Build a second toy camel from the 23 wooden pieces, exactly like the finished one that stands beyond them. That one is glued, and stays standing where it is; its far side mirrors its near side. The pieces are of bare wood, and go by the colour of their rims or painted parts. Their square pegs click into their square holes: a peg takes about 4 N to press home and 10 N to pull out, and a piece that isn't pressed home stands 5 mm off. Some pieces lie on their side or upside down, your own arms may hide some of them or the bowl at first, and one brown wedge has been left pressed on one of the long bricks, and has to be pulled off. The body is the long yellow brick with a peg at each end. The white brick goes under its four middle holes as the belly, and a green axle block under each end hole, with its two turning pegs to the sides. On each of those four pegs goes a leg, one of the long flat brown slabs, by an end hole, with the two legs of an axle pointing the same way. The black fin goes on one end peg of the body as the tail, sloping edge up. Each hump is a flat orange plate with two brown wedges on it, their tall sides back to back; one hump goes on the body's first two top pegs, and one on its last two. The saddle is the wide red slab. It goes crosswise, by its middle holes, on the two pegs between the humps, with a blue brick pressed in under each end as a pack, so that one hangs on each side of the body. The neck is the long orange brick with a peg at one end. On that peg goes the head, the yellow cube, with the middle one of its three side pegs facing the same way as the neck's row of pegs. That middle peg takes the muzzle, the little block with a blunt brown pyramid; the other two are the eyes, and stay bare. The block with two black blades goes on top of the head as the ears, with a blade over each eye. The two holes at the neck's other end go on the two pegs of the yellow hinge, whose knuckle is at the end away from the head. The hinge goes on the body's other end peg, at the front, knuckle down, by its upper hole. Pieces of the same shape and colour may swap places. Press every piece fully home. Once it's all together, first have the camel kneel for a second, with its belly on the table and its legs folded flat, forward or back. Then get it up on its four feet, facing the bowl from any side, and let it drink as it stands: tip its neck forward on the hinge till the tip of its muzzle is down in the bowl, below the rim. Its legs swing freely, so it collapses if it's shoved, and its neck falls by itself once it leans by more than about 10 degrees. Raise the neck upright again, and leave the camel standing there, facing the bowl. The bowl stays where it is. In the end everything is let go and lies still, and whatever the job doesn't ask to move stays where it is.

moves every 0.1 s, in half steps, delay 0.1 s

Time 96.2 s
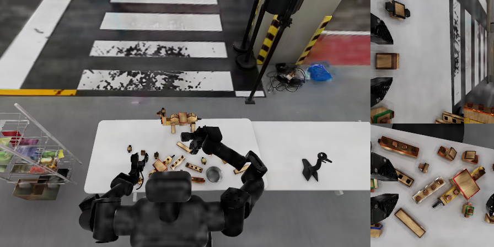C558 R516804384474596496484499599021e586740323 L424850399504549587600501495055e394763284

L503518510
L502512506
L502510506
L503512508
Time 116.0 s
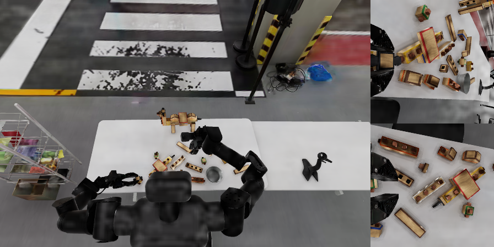C558 R516804384474596496484499599021e586740323 L425841349582550526530500405030e375748278

L498506502
L496512502
L498512502
L496510504
L498508504
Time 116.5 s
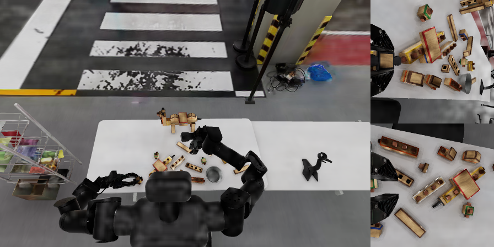C558 R516804384474596496484499599021e586740323 L424842349582550526530500405031e376749279

L498506502
hold
hold
hold
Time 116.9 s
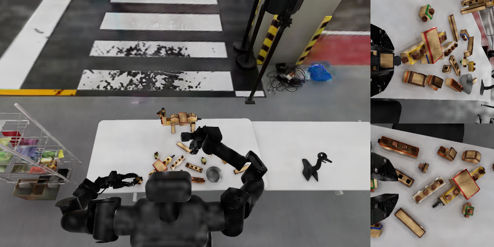C558 R516804384474596496484499599021e586740323 L424843349582550526530500405031e377750279

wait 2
L500502498
hold
L500504498
L500504500
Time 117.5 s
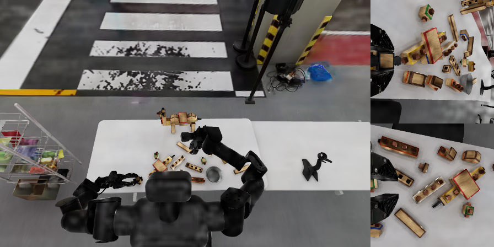C558 R516804384474596496484499599021e586740323 L424844349582550526530500405031e378751279

L500504500
L500504500
L500504500
L500504500
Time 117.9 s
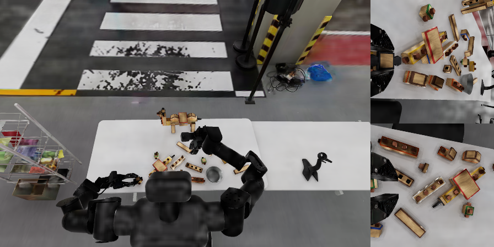C558 R516804384474596496484499599021e586740323 L424844349582550526530500405031e378751280

L500504500
hold
hold
hold
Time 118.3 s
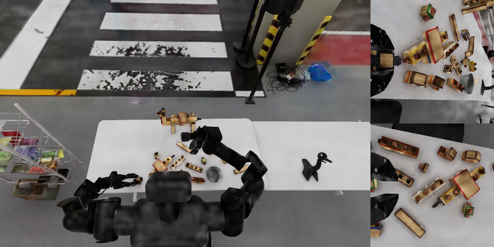C558 R516804384474596496484499599021e586740323 L424845349582550526530500405031e379752280

hold
L500504500
L500506500
L500510498
L498510498
L498512496498498500490
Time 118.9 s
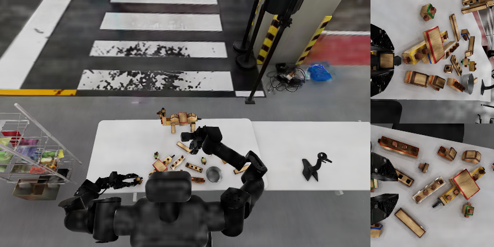C558 R516804384474596496484499599021e586740323 L424846349583550526530501405031e380753280

L498514496
L498510496
L498506496
L498504498
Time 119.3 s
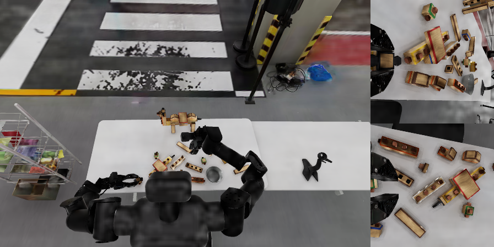C558 R516804384474596496484499599021e586740323 L424847349583550526530500405031e381754281

L498500500
L500500502
L500498502
hold
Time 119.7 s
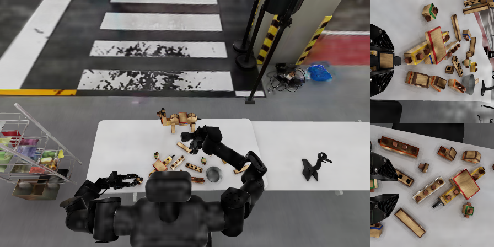C558 R516804384474596496484499599021e586740323 L424847349582550526531500405031e381754281

hold
hold
hold
R506504508505512512519 L500500500502500500525
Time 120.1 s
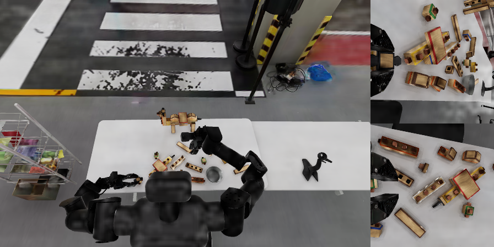C558 R516804384474596496484499599021e587740322 L424847349582550526531500405031e381754281

R515508513511526521519 L500500500502500500525
R544522525516544527514 L500500500500500500521
R554532533518552531505 L500500500500500500509
R573542539516558529500 L492486497
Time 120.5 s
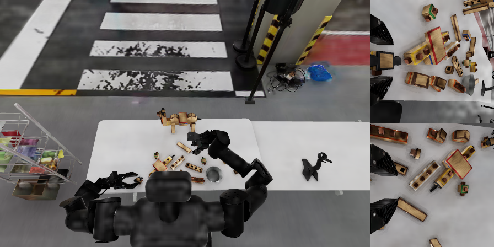C558 R520807389459590514507488599038e592745312 L424847349582550526531500405053e380753280

R575546541514560527500 L484474495
R579550545510564525500 L474456498494492504500
R579554545506566524500 L474442500490482507500
R581556549501568520500 L508442526479466513500
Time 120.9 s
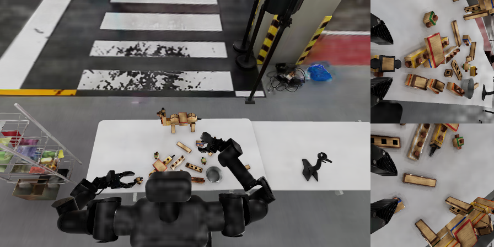C558 R535815400456579543551483584039e592755296 L419841350579553530536499407055e373746277

R579556549499568516500 L545454553469452520500
R577556549495568512500 L577456571471452518500
R544536525493538508500 L563466550483474511500
R542532529493538508500 L562470558483474511500
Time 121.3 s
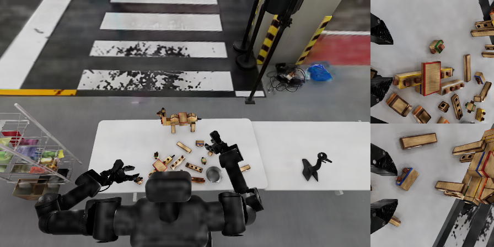C558 R549826409471576558584491553039e580765292 L424834360559570541565489424055e364730276

R534516528496530504500 L533486546487474511500
R538534532490538507500 L565472570487472511500
R559548546484556505500 L564494590471452522500
R553564549474564506500 L597482614473448522500
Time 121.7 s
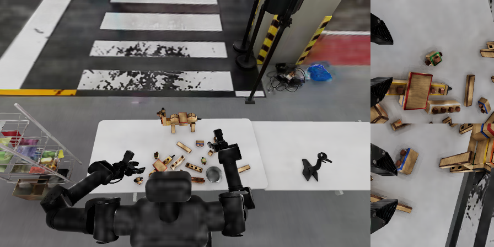C558 R559833415486579560596496528039e570766298 L432834370539583541583488445055e370737285

R537564548472562506500 L584488619473446524500e657602630
R516548535484536505500 L567518604469444524500e680576625
R497534522494510504500e503472542 L560540590469442520500
R502522506e521486515 L531548550481464511500
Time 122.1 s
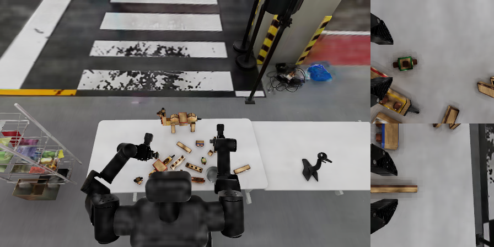C558 R564844422501586550600501496039e557762315 L448836391508595531599497484055e398754308

R512506499 L509540521494488502500
L488526505
L502508500
L502500502
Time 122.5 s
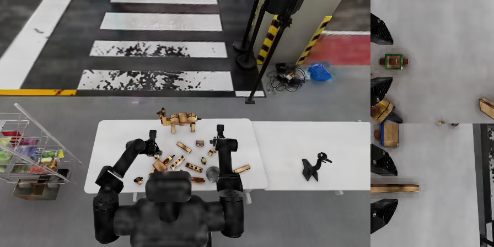C558 R565846422502587549600500496039e559760316 L450843396501596527600500494055e412755316

L502500502
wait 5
R500518506 L500518504
R501532510 L500532506
R498532502 L500528500
R496526502 L500522500
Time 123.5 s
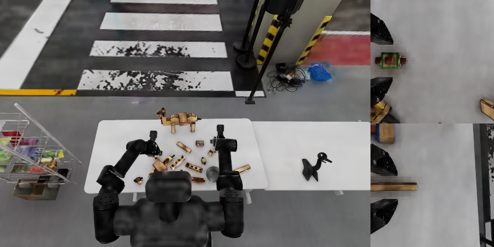C558 R566849424502587550600500495039e559758319 L451846397502596527600500494055e413755317

R496522504 L500520502
R496520502e509486513 L500520502
R496516502e511490509 L498514502
R508514501 L498512502
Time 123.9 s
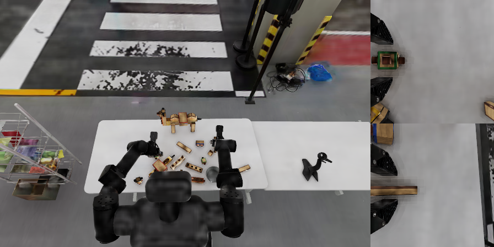C558 R565853425501587550600501495039e559756322 L451850397502596527600500494055e415755318

R502514502 L498512502
R498514500 L500512500
R496514500 L500512500
R496512500 L500510500
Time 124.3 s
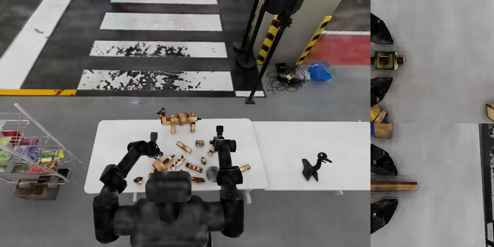C558 R566855426502587550600500495039e558754324 L451853397502596527600500494055e416755318

R496508498 L500506500
R498504498
R496502498
R496502498
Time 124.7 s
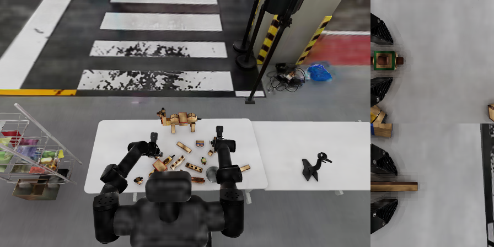C558 R566856426502587550600500495039e558752326 L451854397502596527600500494055e416755318

R496502498
R496504498
R498504498
hold
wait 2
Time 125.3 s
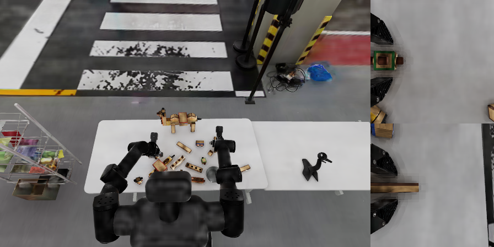C558 R566857426502587549600500496039e558752326 L451854397502596527600500494055e416755318

R500498502502500500467 L500500500498500500461
R500500500502500500467 L500500500498500500461
R502502498500500500475 L500500500500500500470
R504504496498500500491 L500500498500500500486
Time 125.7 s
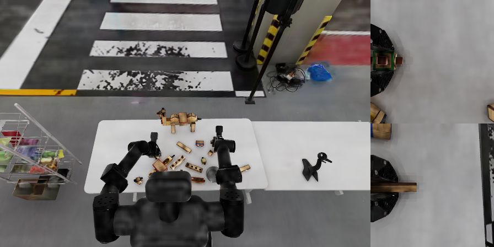C558 R565856427502586550600500496015e558753325 L451854398502596526600500495031e417754319

R504502496500500500491 L500500498500500500486
R504502496500500500491 L500500498500500500486
R502502498
R500502498
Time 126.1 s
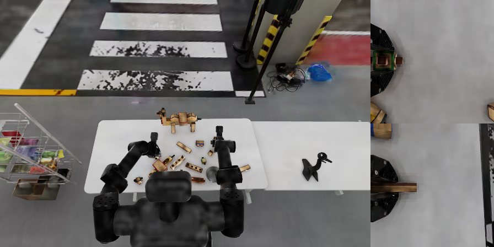C558 R566856426502586550600500496015e558753325 L451854397502596527600500494031e417754319

hold
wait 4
R500486498 L500488500
R500472498 L500474500
R486448505505510514490 L502448502
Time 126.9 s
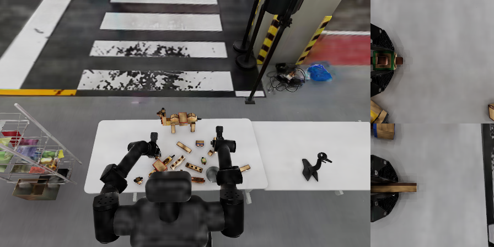C558 R565856425502587549600500496015e558754323 L451852397501597526600500495031e416755318

R472430508510520527490 L506430500
R438432502513528545490 L521412487
R407444494512532557490 L532402474502502500490
R385456483504530562490e473532456 L544404463502504498490
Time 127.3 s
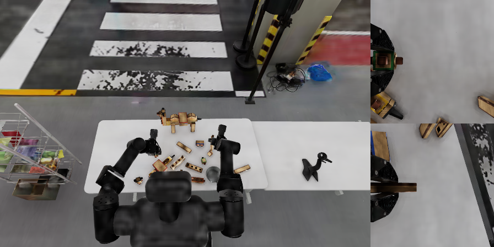C558 R555844424488584553595525482015e558761315 L453837394500597526600501495031e412755316

R383460481498526562490e474524468 L546406461
R384468479490520557490 L549410453502504498490
R374470478484516557490 L555412452
R372468480474516558490 L547428459502504498490e447462519
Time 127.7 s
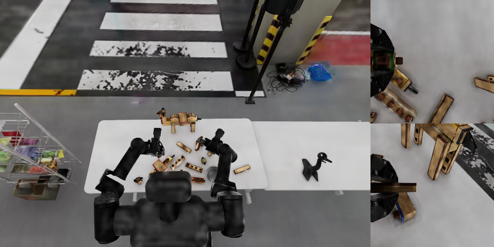C558 R529838418462576553571561465015e551766309 L462818385502597526600500493031e411758312

R378472480465516554490 L534442466e432436536
R382476479459514549490 L513468485502504504490
R382482473453512545490 L508490497
R388484473448512539490
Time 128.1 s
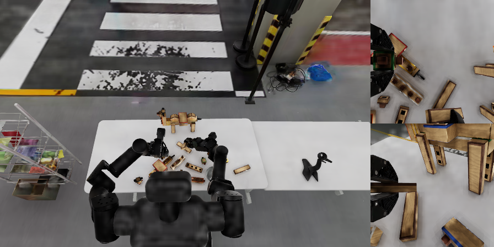C558 R504832413438568539538570440015e548764312 L467809379503597526600500491031e402751316

R396490473446512536490 Le481470517
R404490470444514532490 Le475464520
R410492470442516528490 L496496504
R418494465444516526490
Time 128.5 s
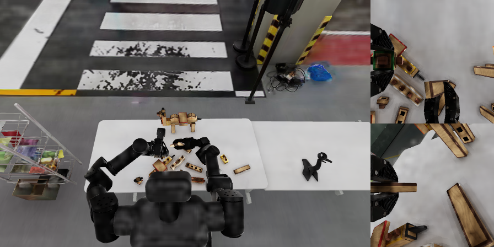C558 R483829407423560521512546412015e545761317 L467809379502596526600500491031e400747318

R425496463441518524490 Le483470515
R445498455445518520490 Le479462519
R459496451453518517490 L494498502
R477498453475510510490
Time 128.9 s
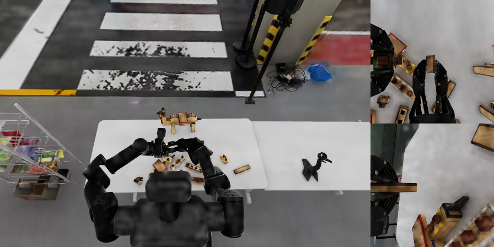C558 R470828399415552510493507401015e543762315 L468809379502596526600500491031e398744319

R489500459494502502490
R497498480e521514479 Le487472513
R500498494e518502497 Le489474513
L496498502
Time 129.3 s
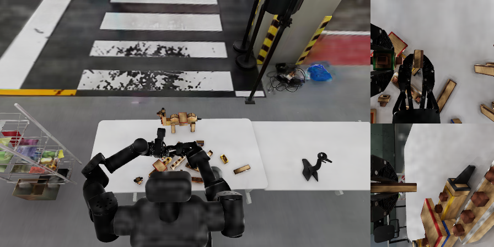C558 R467828392414549509490499401015e544766308 L468809379503597526600500491031e397742320

R496492506
R498494506
R498494506
R498494504
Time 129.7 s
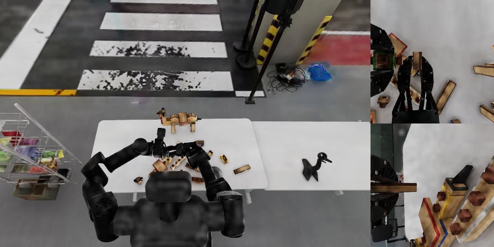C558 R468828392414550509490500401015e545766308 L468809379502597526600500491031e397741321

R498496504
hold
hold
hold
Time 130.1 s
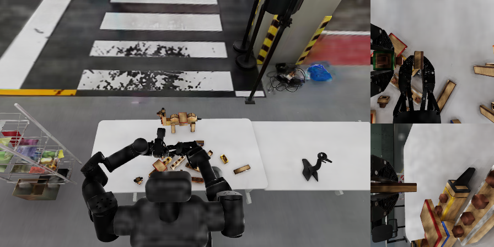C558 R467827392414550509490500401015e545766308 L467809379503597526600500491031e396740321

hold
R499502492500498500490
R501500486
R501502484498498500490
R501504484
R501502484498498500490e518502495
R501502486e518502497
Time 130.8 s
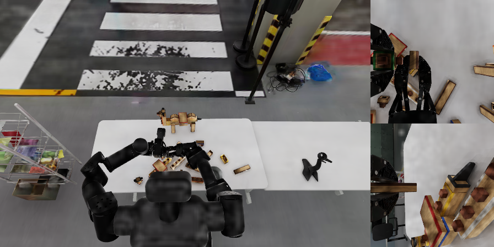C558 R467827390414550508491499400015e546767307 L467809379503597526600500491031e396740321

R503504490
R500498494
R502502496
R502502498
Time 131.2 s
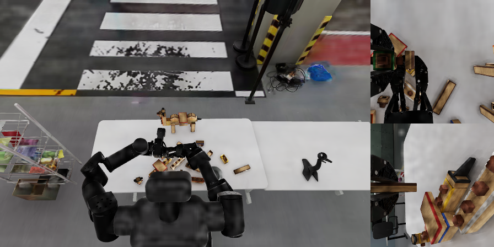C558 R467827388414550507492499400015e548767306 L467809379503597526600500491031e396740321

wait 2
R502504496498498498490
R502504496
R502502496
hold
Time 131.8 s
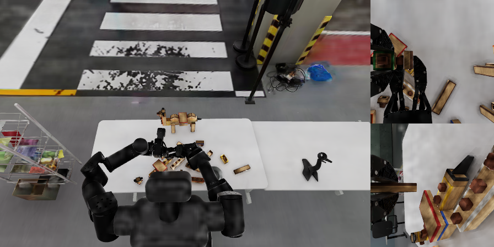C558 R467828388414551506492499400015e548767306 L467809379503597526600500491031e396740321

R502500496
R502500494
R502500494
R500500494
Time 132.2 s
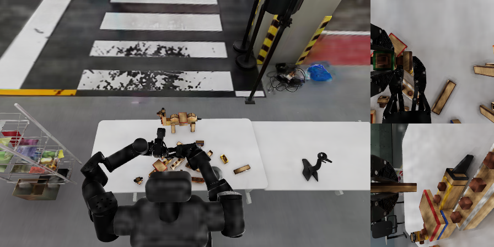C558 R467828387414551506492499400015e548768306 L467809379503597526600500491031e396740321

R500502494
R500502494
R500502494
R500502494
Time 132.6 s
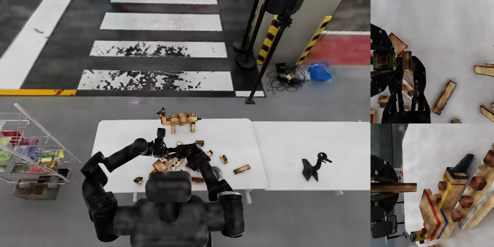C558 R467828387414551506492499400015e548768305 L468809379503597526600500491031e396740321

R500502496
R500502496
R500502496
R500502496
R500502496
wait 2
